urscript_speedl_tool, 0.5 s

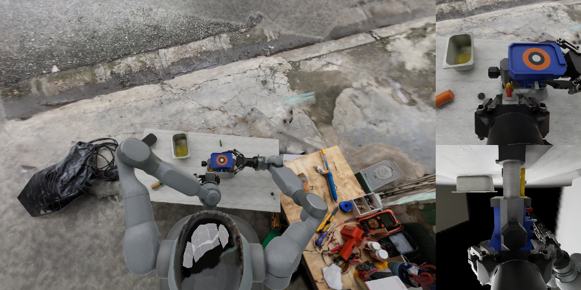R 43 1146 395, -98 -19 -1, 1 0 -100, 96. L -21 1194 330, -1 85 53, 100 0 1, 31. Camera 1553, 1 92 39, 100 -1 0

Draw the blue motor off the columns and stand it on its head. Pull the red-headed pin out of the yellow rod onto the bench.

speedl(in_tool([0.006, 0.000, -0.002, 0.00, -0.01, 0.01]), a=5) # right
rq_move(11) # right
speedl(in_tool([-0.001, -0.001, 0.007, 0.00, 0.00, -0.01]), a=5) # left
rq_move(186) # left
